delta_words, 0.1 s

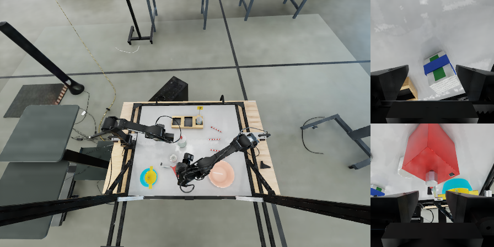R -59 886 96, -60 78 15, -23 1 -97, 43. L -216 941 333, -13 93 34, -97 -19 18, 78. Camera 1026, -2 91 42, 100 3 0

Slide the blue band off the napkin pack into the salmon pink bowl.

R tipaway 0 open 1 L left 2 up 3 away 11 tipaway 4 ccw 9 tipright 3 open 1
